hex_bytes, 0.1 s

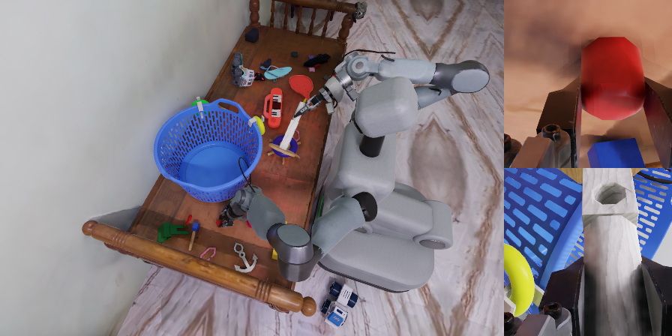R 188 807 733, -77 53 -35, -26 -76 -59, 27. L -152 1158 386, -51 86 -4, 9 0 -100, 30. Camera 1180, 0 86 51, 100 0 0

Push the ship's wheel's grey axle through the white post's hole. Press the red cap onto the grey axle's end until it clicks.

7E77AE8068268298ADFE879E7FF74B800800800FFF
